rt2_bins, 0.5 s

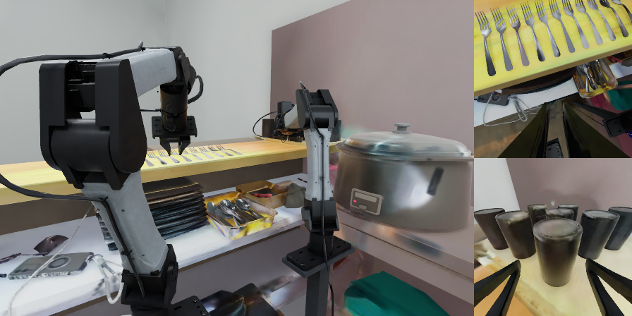R 439 -556 295, 54 -83 -16, -84 -54 0, 97. L 231 91 292, 59 -17 -79, -28 -96 0, 24. Camera -401 311 400, 82 -54 -20, -55 -83 0

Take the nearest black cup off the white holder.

0 135 117 125 128 129 127 0 128 128 128 128 128 128 191
